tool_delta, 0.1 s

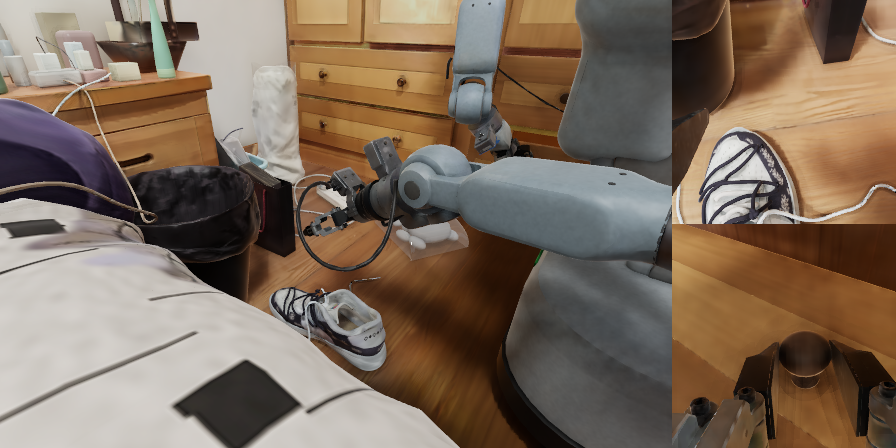R 534 370 884, 72 70 2, -61 62 49, 29. L -27 358 628, -56 59 58, 72 0 69, 101. Camera 580, 0 49 87, 100 0 0

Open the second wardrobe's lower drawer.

R525502488499501499471
